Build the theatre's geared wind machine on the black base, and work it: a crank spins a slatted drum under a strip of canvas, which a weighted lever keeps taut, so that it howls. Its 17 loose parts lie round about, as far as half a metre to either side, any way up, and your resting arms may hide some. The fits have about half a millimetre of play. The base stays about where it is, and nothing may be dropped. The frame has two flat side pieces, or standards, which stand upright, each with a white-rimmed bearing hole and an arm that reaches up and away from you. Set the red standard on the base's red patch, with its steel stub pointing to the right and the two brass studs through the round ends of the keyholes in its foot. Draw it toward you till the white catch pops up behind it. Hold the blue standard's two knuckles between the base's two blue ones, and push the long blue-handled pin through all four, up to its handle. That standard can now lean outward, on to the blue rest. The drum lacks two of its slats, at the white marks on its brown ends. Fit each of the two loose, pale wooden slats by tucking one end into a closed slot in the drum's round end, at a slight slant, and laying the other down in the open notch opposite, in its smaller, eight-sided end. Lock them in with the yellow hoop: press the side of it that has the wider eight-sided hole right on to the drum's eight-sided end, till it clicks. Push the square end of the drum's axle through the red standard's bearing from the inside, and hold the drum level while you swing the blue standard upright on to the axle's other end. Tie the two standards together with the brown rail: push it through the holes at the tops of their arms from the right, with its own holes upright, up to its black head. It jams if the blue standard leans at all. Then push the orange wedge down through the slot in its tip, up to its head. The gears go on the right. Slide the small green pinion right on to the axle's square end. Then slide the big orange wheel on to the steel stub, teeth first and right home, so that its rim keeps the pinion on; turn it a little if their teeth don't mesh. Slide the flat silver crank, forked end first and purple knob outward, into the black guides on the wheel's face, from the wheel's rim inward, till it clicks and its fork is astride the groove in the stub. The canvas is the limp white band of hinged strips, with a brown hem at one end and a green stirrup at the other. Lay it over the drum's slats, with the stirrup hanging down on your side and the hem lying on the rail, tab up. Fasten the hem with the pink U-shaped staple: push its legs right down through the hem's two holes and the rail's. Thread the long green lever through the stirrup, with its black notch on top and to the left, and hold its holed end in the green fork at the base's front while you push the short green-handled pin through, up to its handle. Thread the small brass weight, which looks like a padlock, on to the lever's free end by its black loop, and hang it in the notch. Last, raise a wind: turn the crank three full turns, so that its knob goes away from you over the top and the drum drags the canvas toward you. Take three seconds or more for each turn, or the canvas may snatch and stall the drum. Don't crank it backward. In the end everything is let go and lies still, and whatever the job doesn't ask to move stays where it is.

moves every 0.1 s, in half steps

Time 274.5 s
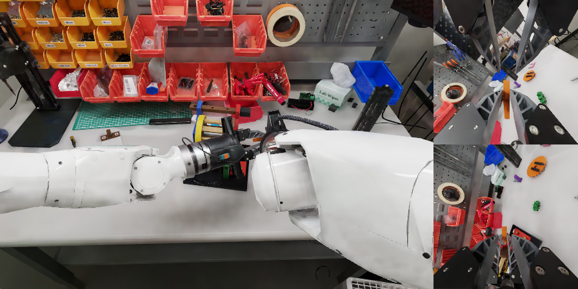C548 R533611352511561578521575438024e559521237 L532619361590511542520575437011e417565285

R504516524497486510500
R516516521495492509500
R510514519497496506500
R508512517
R508512515
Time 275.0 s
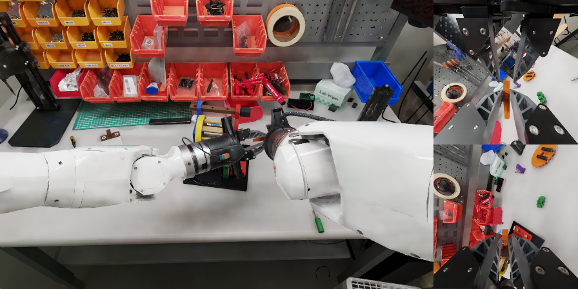C548 R534615357502563577521575438024e564522241 L532619361590511542520575437011e417565285

R505510514
R503510514
R503512514
R503512514
R505510510
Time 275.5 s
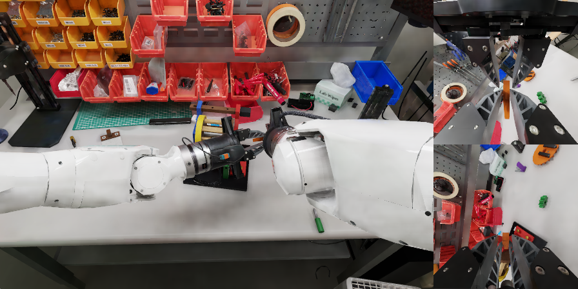C548 R534617360502563577521575438024e564523244 L532619361590511542520575437011e417565285

R504506504500498500476
R504502502500498500476
R504502502500500500489
R504500502500502500490
R504500502500502500490
R504500502
R504500502
R504500502
R504500502
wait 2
R504500502
hold
L500500498500502500514
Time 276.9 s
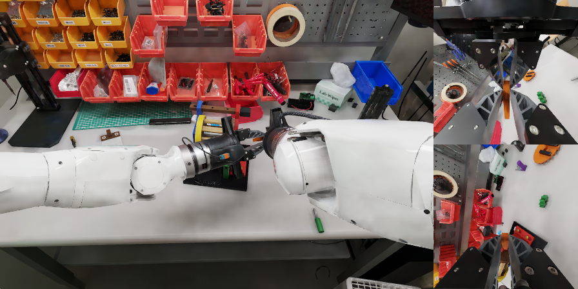C548 R534617360501563577521575438011e564523245 L532619361590511542520575437012e417565285

R504500502 L500500498500502500512
L500500500500500500509
hold
hold
hold
L485500491
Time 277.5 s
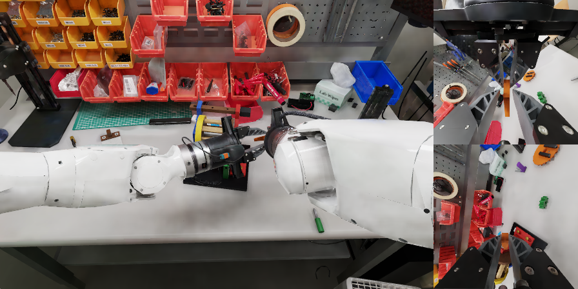C548 R535617360502563577521575438011e564523245 L532618360590511541520575437022e417565284

L469498487
L475500490
L479498490
L479498488
L477498490
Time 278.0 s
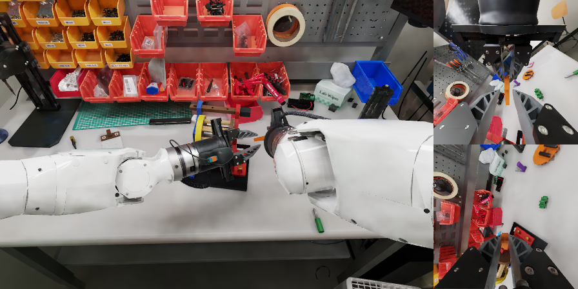C548 R535617360502563577521575438011e564523245 L526618358590511542520575437022e412565280

L481500490
L485498491
L485498493
L487498493
L487500493
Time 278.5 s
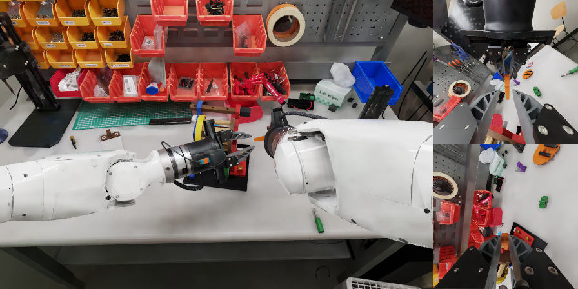C548 R535617360502563577521575438011e564523245 L522617356590511542520575437022e409565277

L489500493
L494500497
hold
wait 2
R496494500501508508490 L469502493499498510500
R494486503502514518490 L441502488500498522500
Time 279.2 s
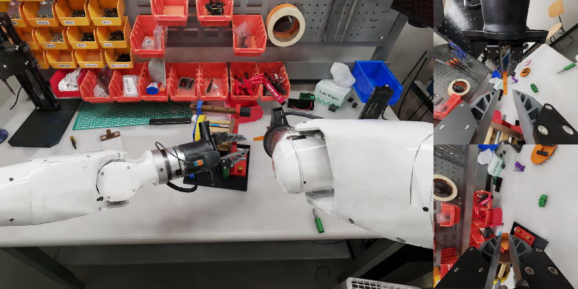C548 R534617360502563577516576437011e564523245 L517618355589516542516576437022e406564273

R494484505502516520490 L435496490500498522500
R497484506502518520490 L435496490500500522500
R495484507502516522490 L431498491500500524500
R496484504502516520490 L435498492500498522500
R498484504500516520490 L435498490500500522500e485488451
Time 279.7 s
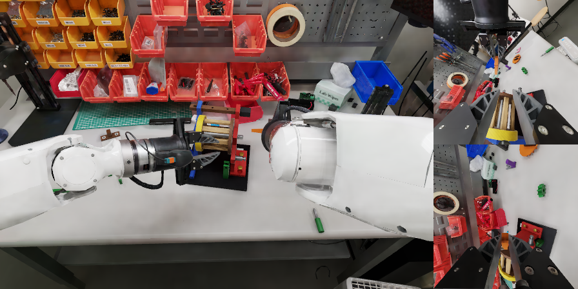C548 R533613361502563578492578437011e568524246 L500618352584535541499577436022e398562258

R492482505500516520490 L431498489500500524500e489484453
R497482506502516520490 L433498495500498524500
R495484507502516520490 L433498495500500524500
R498484504502518520490 L427498493499502526500
R496484504502516520490 L431496495500500522500
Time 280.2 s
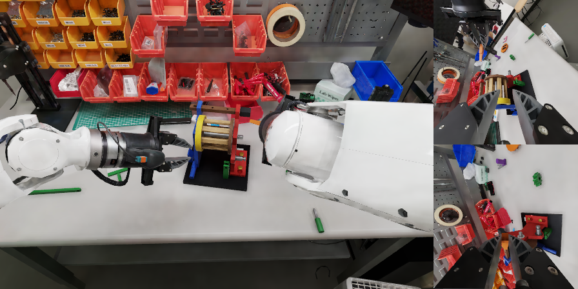C548 R532609362503562578469575441011e570525246 L483618348574554540481574436022e396559248

R496484504502516520490 L431496495500500522500
R497484506502518520490e500500500 L429500491498502524500
R494484505500516518490 L431498495498502524500
R494484505502516518490 L431498495498502524500
R497482506502518520490 L427498493499502526500
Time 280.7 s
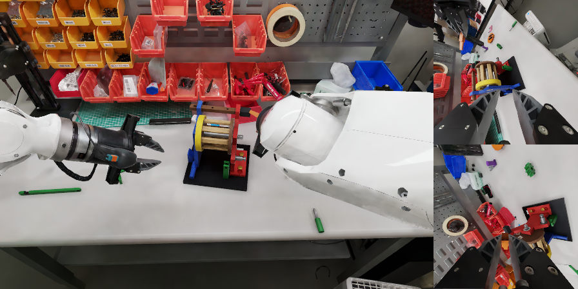C548 R530605363504562578447568449011e571525246 L466618345562569536463567435022e397554242

R494486505502516520490 L431496495498502524500
R494484505502516520490 L431496493498504522500
R494484505502516522490 L425498493498504524500
R495482507502514520490 L429498495498502524500
R496484504502516520490 L431496493496504524500
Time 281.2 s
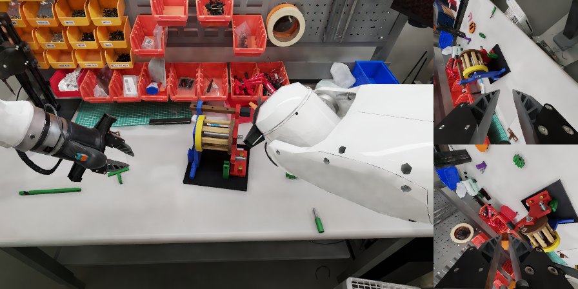C548 R529602365504562579429557459011e571525247 L449618342548582532447555436022e400549240

R495482507502518522490 L429496491494504525500
R494484505502516518490 L431496495496504522500
R494484505502514518490 L433496493496504522500
R494484505502516520490 L427498491494504525500
R497484506502516520490 L431498493496506522500
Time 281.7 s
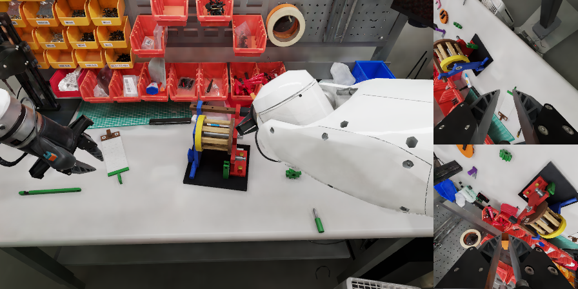C548 R527597366504561579414542472011e571525247 L431618339531592525433540437022e404545240

R494484505502516520490 L431498493496506522500
R494486505502516520490 L429498491494504525500
R494486505502514518490 L433496491494504523500
R492484505502518522490 L463496496497502512500e492510505
R491480507503522528490 L488498501e484518504
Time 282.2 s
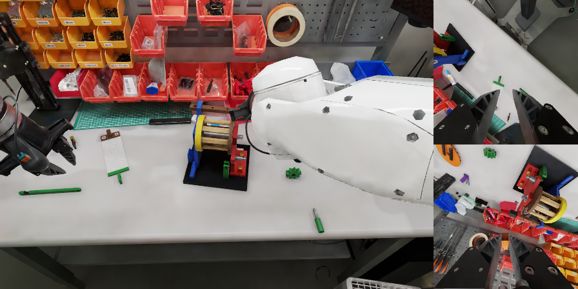C548 R526593367505561579404524487011e570525248 L418618337516597521426525438022e405544241

R489482509503524530490 L502498504
R489486511503524530490
R483494512503522530490
R481500512503522530490
R479504514501522528490
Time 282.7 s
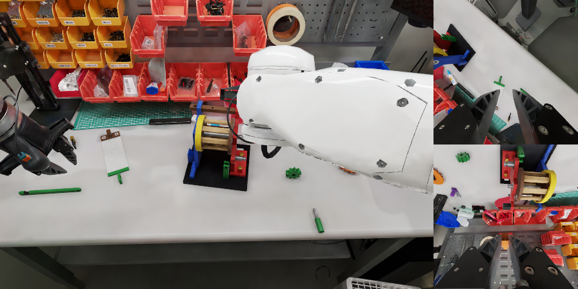C548 R522591370505560580400496509011e568527252 L418618337516596521426526438022e403545242

R479504514501522528490
R479502514503524530490 Le492512503
R479504514503524530490 Le490512503
R479504514503522530490
R479504514501522530490
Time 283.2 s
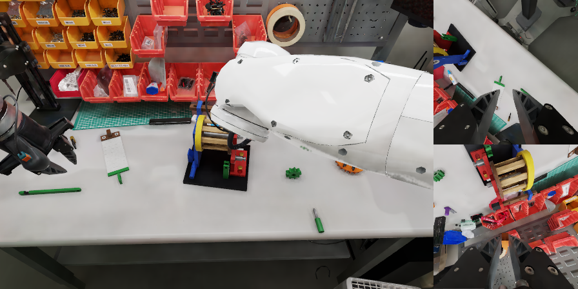C548 R517591374506559581410468530011e565529257 L418618337516596521426526438022e403546242

R481504514501520526490
R483504512502516522490
R485504510502514520490
R487502507502512518490
R487502507502512518490
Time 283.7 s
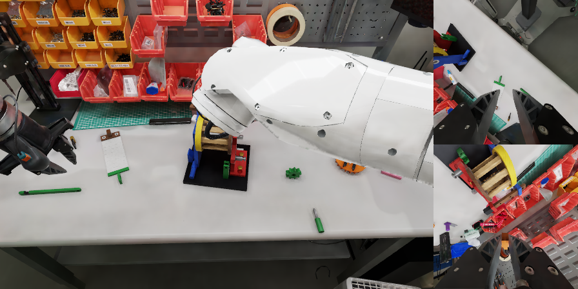C548 R514591376506559581423451541011e564532262 L418618337516596521426526438022e402547242

R487502509502512518490
R489502507501510514490
R492502503499504506490
R496502500
hold
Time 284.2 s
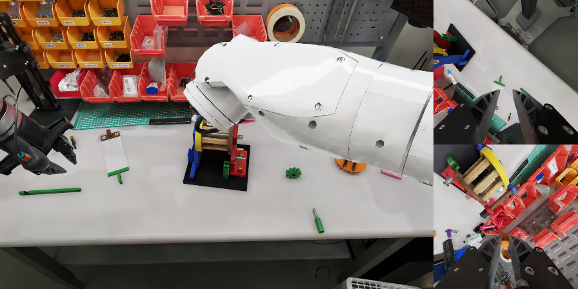C548 R512591378506559581430445545011e563533264 L418618337516596521426526438022e402547242

hold
hold
R492502505501510512490
R485500512503520526490
R478502516503522530490
R478502516505522530490
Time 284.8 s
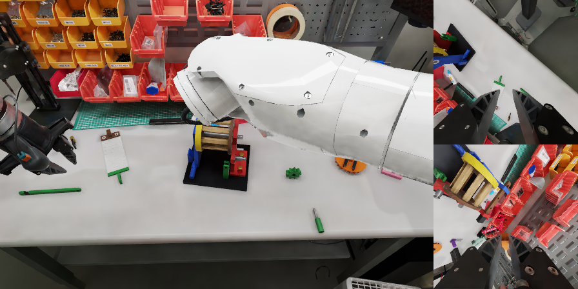C548 R510591380507558581447433553011e561536267 L418618337516596521426526438022e402547242

R475502515505522532490
R475504515503520532490
R478504516503520532490
R479504516503522530490
R477504514503522530490e478518518
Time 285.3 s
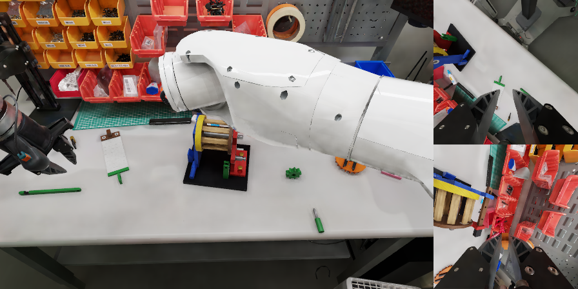C548 R504591384507557582480421557011e558542274 L418618337516596521426526438022e402547242

R475504515503522532490e478518516
R479500516503522530490
R479502516503522532490
R477504514503522532490
R483498516505522528490
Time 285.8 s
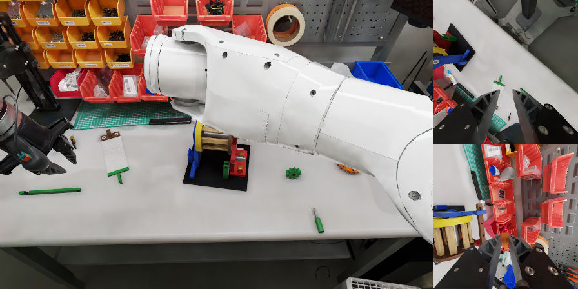C548 R498592387507558581516419556011e552545276 L418618337516596521426526438022e402547242

R486490518507524527490
R486494518507524529490
R485498516507522527490
R487508513505522528490e477514506
R487516511503522530490
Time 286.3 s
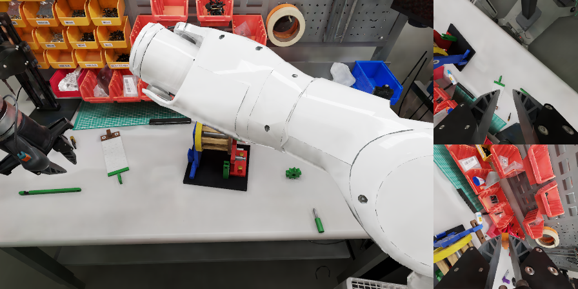C548 R494592391508556582549425546011e545547277 L418618337516596521426526438022e402547242

R489518511505522530490
R489524509503522532490
R487526507503522532490e482510502
R487524509505522532490e480508500
R493514511507522527490
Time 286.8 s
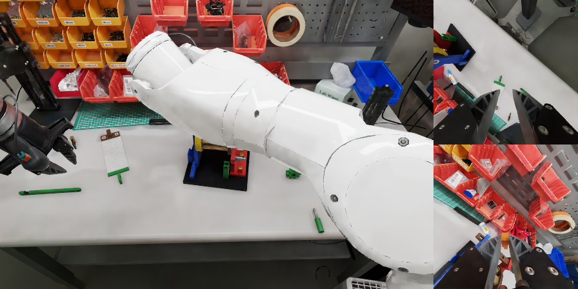C548 R491597393509555583576443530011e542551279 L418618337516596521426526438022e402547242

R493518511505522530490
R489522509503522530490
R489524507503522530490
R487524507505520532490
R489524507503520532490
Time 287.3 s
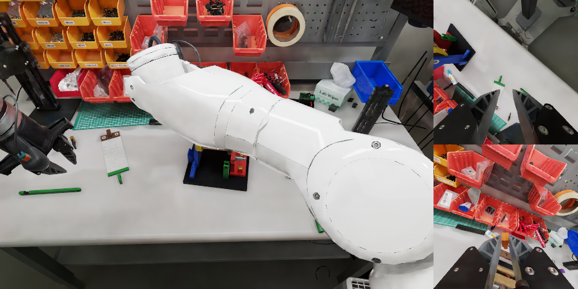C548 R489602396510554584594466511011e540557282 L418618337516596521426526438022e402547242

R491524507503522532490
R494514505502512518490
R492516501501510514490
R492512505502514520490e501526512
R490516505502512520490e501528514
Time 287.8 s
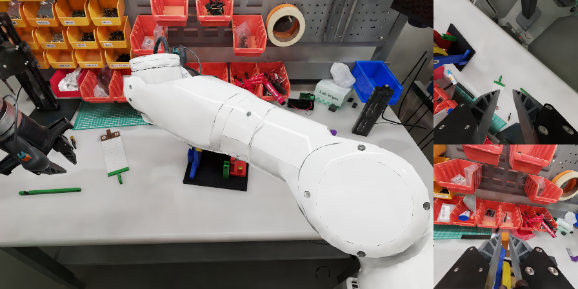C548 R487605397510553584599485497011e539562284 L418618337516596521426526438022e402547242

R492520505502512520490
R499516506502514518490
R496514504502514520490
R492512503501508514490
R498506500
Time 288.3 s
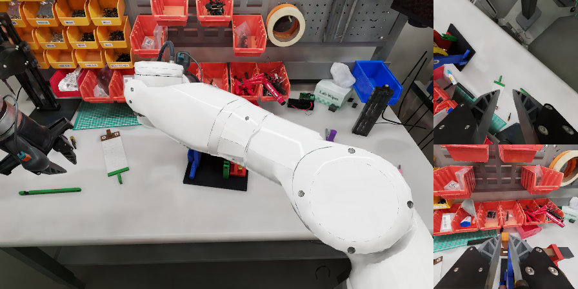C548 R485608398510554584599500488011e538566286 L418618337516596521426526438022e402547242

hold
hold
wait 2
R500504500502502500490
R500510498504502500490
R500514498
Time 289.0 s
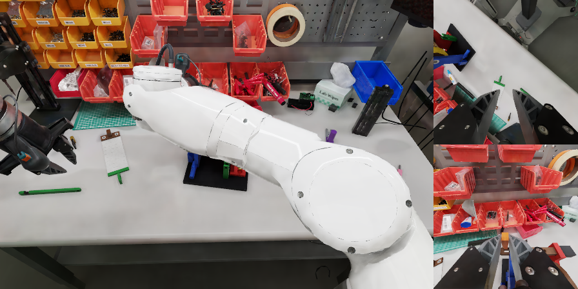C548 R485609398511552585599500487011e538566286 L418618337516596521426526438022e402547242

R502514498
R506510501
R504510502
R506510501
R506512501e511512507
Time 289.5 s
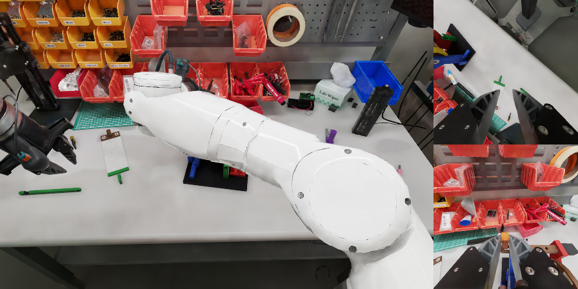C548 R485611398511552585599500487011e538567286 L418618337516596521426526438022e402547242

R506516501e511516509
R502518500
R502520498
R500500500500500500490
hold
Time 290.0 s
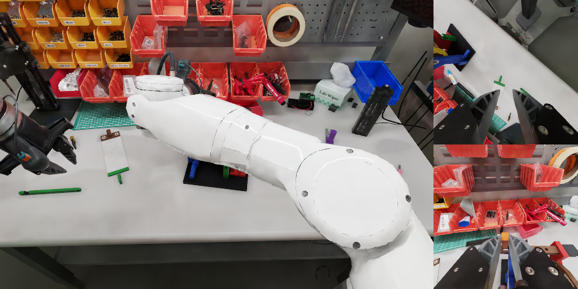C548 R485612398511551585599500487011e540568287 L418618337516596521426526438022e402547242

hold
hold
hold
R500508500496500500490
R500514498494500501490
R500514498
R500520498
R500500500500500500490
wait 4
R500506500496500500490
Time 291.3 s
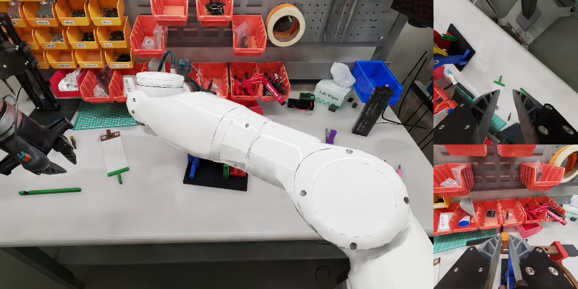C548 R486612398511553584599501487011e539568287 L418618337516596521426526438022e402547242

R500510498490500499490
R498516498492500501490
R498522498
R498524496
R500500500500500500490
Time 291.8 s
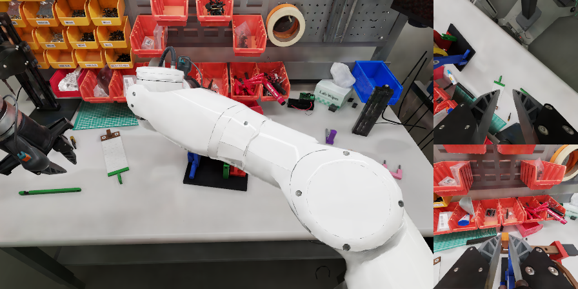C548 R486612399511554583599501486011e538569287 L418618337516596521426526438022e402547242

hold
hold
hold
hold
R498498500
R500494500496500500490
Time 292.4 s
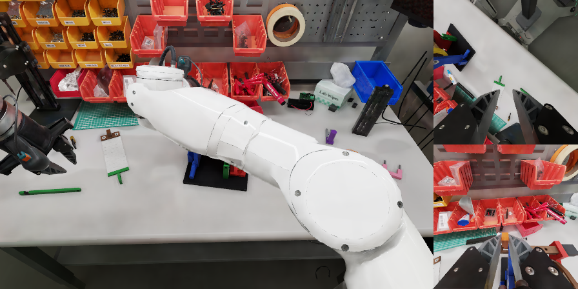C548 R486612399511555583599500486011e537569287 L418618337516596521426526438022e402547242

R500496500
R498500500496500502490
R498502500
R498504502
R498506500
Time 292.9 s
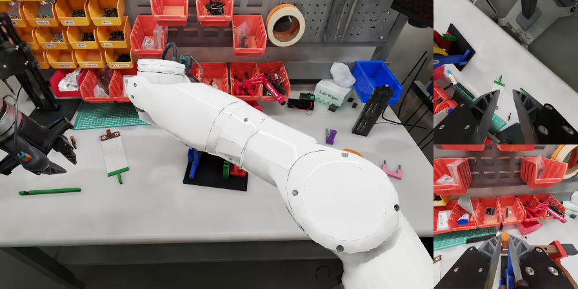C548 R486612399511557581599501486011e537569287 L418618337516596521426526438022e402547242

R498508500
R498514500
R500520500
R500520498
R502524498
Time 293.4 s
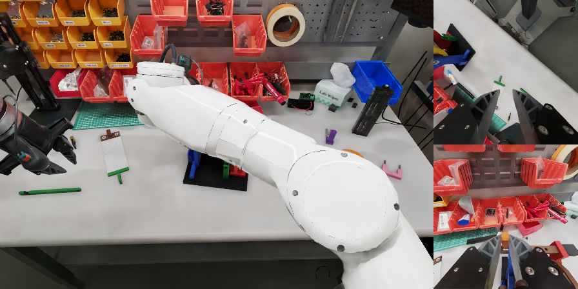C548 R485612399511556582599501486011e537569287 L418618337516596521426526438022e402547242

R500500500500500500490
hold
hold
hold
hold
R500498500
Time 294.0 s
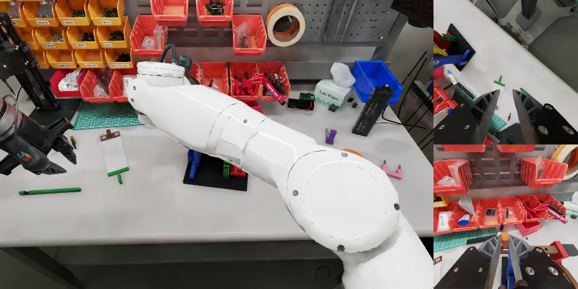C548 R486612399511556582599501486011e537569287 L418618337516596521426526438022e402547242

R500494500
R500492498
R497490494
R498490496
R500492502
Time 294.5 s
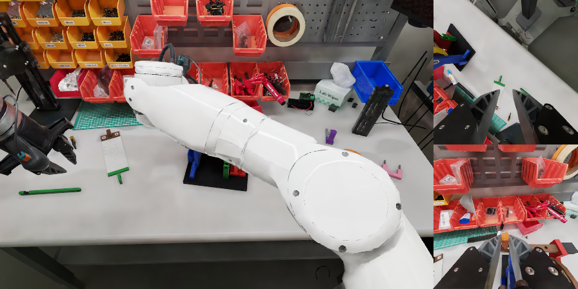C548 R485611398511557582599501487011e537569287 L418618337516596521426526438022e402547242

R504492504
R502492504
R502494502
R502494502
R502494502
R502496502
hold
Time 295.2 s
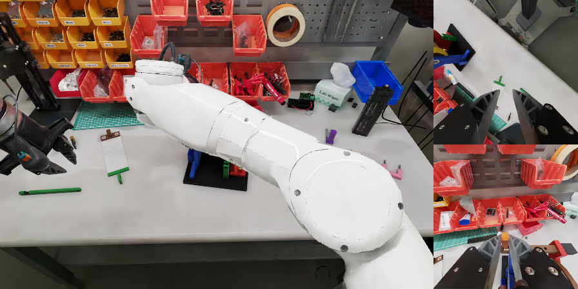C548 R485611398511556582599501486011e537568287 L418618337516596521426526438022e402547242

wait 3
R500502500
R502504500
R502506500
R502508500
R500510500
R500512500
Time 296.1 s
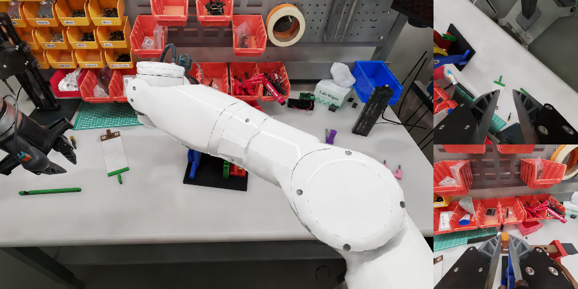C548 R485611398511556582599501486011e538568287 L418618337516596521426526438022e402547242

R502516500
R500518500
R502516500
R502516500
R502518500
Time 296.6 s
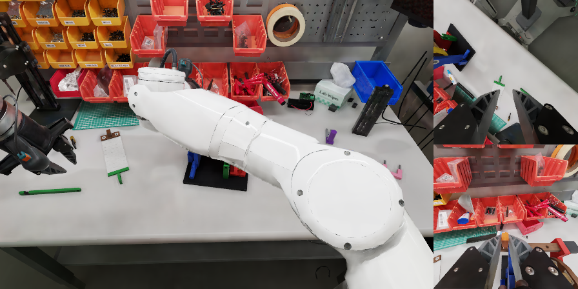C548 R486614398511556582599501486011e538570287 L418618337516596521426526438022e402547242

R502520500e507518507
R502520502e507520507
R500524498
R500520498
R500514500
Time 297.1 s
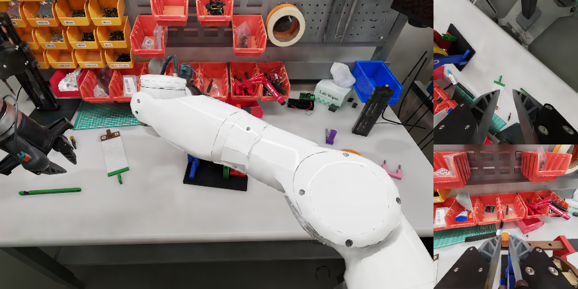C548 R486617398511556582599501486011e539572288 L418618337516596521426526438022e402547242

R502514500
R502514500
R502514500
R500510500
R500508500
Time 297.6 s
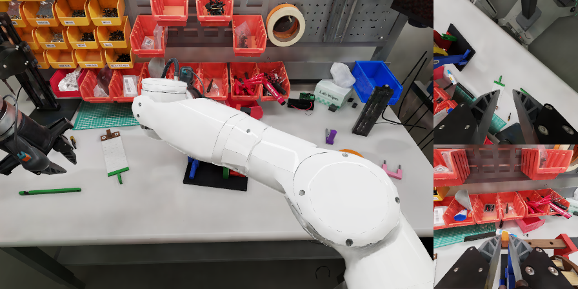C548 R486619398511556582599501486011e540573289 L418618337516596521426526438022e402547242

R500506500
R500506500
R500506500
R500504500
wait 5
R500502498500500500514
R500502498500500500510
R500502500500500500507
R502494504
